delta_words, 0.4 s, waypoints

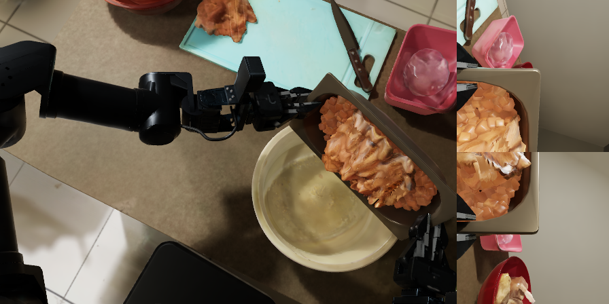R 368 682 38, 32 19 93, 93 14 -35, 16. L 165 682 279, 97 18 17, 21 -18 -96, 17. Camera 902, 0 97 25, 100 0 0

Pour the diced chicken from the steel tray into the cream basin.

R left 3 down 7 near 3 tipaway 6 tipright 7 close 16 L left 2 down 7 near 4 tipaway 6 tipright 7 close 17
